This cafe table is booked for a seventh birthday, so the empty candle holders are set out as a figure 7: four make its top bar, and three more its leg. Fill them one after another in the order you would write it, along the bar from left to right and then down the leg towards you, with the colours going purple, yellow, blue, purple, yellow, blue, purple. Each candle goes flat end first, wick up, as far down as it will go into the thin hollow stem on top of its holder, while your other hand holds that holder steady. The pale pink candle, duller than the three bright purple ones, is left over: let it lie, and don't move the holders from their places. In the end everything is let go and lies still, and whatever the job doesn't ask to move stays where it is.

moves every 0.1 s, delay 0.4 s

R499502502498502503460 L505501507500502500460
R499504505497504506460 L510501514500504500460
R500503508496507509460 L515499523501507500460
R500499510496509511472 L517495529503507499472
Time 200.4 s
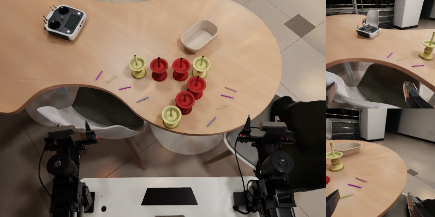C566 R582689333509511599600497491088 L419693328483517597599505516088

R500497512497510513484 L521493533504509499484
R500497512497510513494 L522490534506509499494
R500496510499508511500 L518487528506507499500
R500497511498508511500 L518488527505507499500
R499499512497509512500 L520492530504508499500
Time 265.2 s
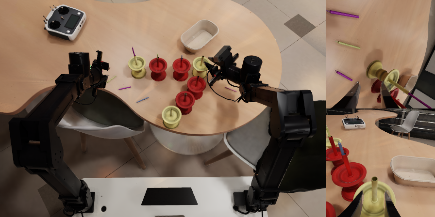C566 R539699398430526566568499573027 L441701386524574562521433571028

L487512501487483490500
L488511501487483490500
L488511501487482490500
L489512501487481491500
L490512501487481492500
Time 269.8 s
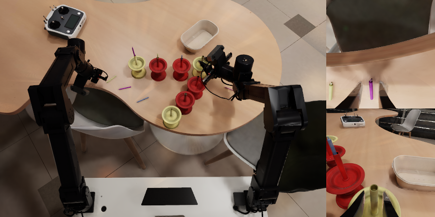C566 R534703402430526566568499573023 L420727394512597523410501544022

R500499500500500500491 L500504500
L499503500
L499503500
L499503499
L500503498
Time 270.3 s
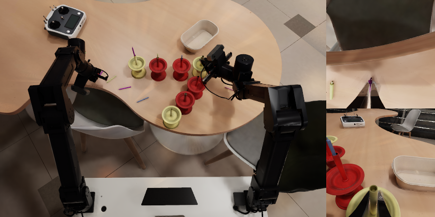C566 R534703402430526566568499573009 L421727394513596523410501544003

L499503498
L499503498
L499503498
L499503498
L500503498
L500503498
L499503498
L499503498
L499503498
L505497496502506502498
L511491495504512503498
L518483492506516504498
L525475491508518503498
L529465495511520503498
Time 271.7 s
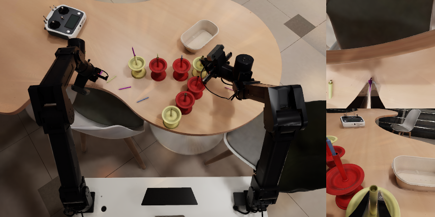C566 R534703402430526566568499573009 L421727395513596525410501544003

L530460498513520504498
L533460497512520504498
L535461496512521504498
L536463496513521505498
L536464496513520505498
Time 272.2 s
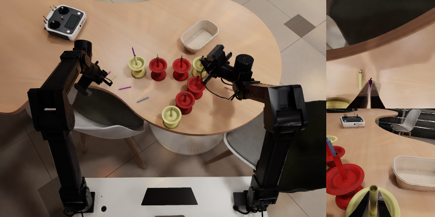C566 R534703402430526566568499573009 L431721391514594530424491565003

L535466498513520505498
L535467499513519506498
L534469500514519506498
L534470500514518506498
L521477502510512504498
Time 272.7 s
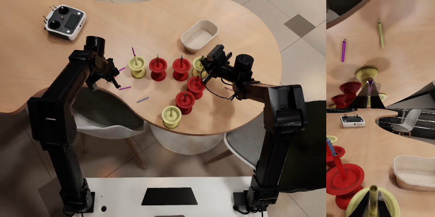C566 R534703402430526566568499573009 L448707389520590539449475582003

L521478502510512505498
L526475502513515506498
L533472503515517507498
L536470504516519507498
L533472505516518508498
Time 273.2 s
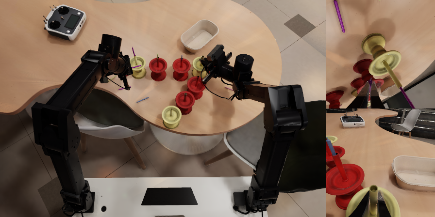C566 R534703402430526566568499573009 L464698389525585546475460588003

L531474505516517508498
L531476505516517508498
L532478506516517509498
L531479507517516509498
L531480506517516509498
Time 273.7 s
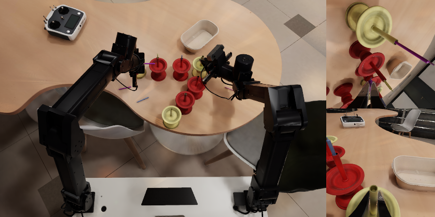C566 R534703402430526566568499573009 L479690389529579553503443582003

L530480507518516509498
L530480507518515509498
L530481508518515509498
L529481508519515509498
L528482508519514509498
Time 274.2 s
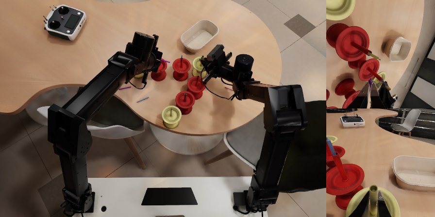C566 R534703402430526566568499573009 L495685390534572560532431565003

L527482508519514510498
L527482508519513510498
L525482507519513510498
L523483507520513510498
L522483507520513510498
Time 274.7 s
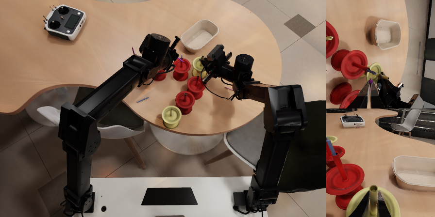C566 R534703402430526566568499573009 L509683392539564566556426538003

L520484508520512511498
L520484507520512511498
L518484507520512511498
L516484507520512511498
L514484507520511511498
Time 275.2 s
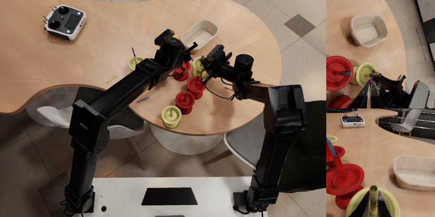C566 R534703402430526566568499573009 L520682394544555571574433507003

L514485506520511510498
L513485506521511510498
L512486506521511510498
L511488505521511510498
L511489504521511510498
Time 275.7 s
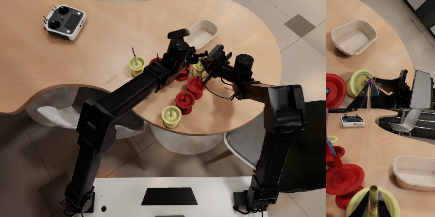C566 R534703402430526566568499573010 L528683396548547574584450477003

L511489503520511509498
L510489503519510508498
L508488502515507506498
L507488503513506505498
L507489503513506505498
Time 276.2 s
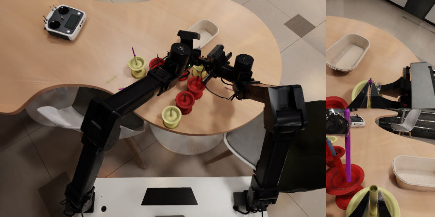C566 R534703402430526566568499573009 L532684397553537576584475453003

L508490502514506505498
L505488502510504502498
L503486501506502500498
L502486501504501499498
L502486501504501498498
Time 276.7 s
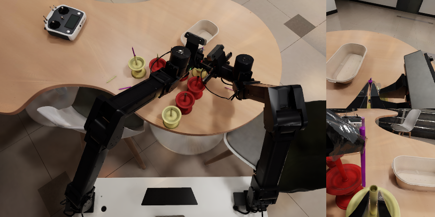C566 R534703402430526566568499573009 L535686398558531576581494441003

L502486501503501498498
L502486500503501498498
L501489500
L500492500
L500493500
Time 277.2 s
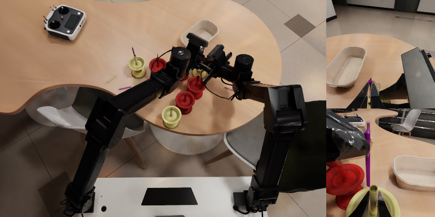C566 R534703402430526566568499573009 L536686398559529576579499439003

L500494500
L500495500
L500496500
hold
hold
